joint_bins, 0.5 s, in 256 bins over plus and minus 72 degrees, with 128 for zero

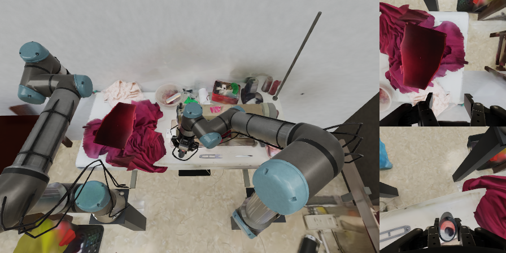R joints 124 -86 125 -129 -79 49, 252 21 86, -12 16 -98, 26 96 12, 31. L joints 89 -106 111 -109 -90 -1, 441 498 310, 24 0 -97, 0 100 0, 60. Camera -200 -9 1072, 52 0 -86, -1 -100 0

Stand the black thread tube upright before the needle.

128 129 128 127 128 128 0 128 128 128 128 128 128 174
